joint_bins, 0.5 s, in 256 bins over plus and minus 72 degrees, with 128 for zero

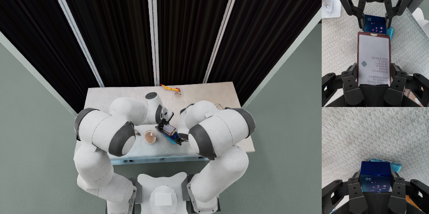R joints 33 5 -12 -162 123 159 -22, 315 -134 35, 27 39 -88, -83 56 0, 46. L joints -22 12 -12 -140 -28 148 71, 376 -46 83, -18 -24 -95, -82 57 1, 58. Camera -97 -4 1168, 51 -2 -86, -5 -100 -1

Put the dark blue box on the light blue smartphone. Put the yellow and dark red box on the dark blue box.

128 128 128 128 128 128 128 91 128 131 126 128 126 131 130 125
